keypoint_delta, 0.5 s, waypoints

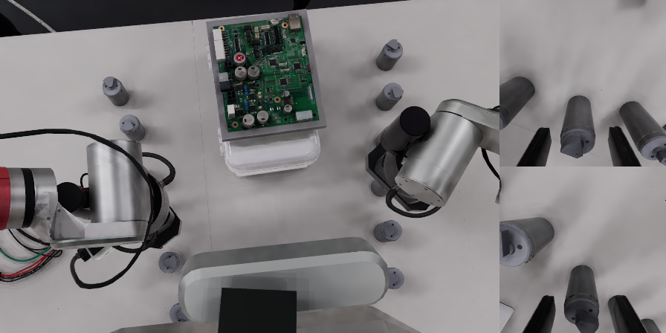R 233 879 136, 0 100 0, 69 0 -72, 54. L -154 879 86, 0 100 0, -60 0 80, 54. Camera 944, 0 98 18, 100 0 0

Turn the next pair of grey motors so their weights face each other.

R499514500495500505502502499 L501517499498499502503499494
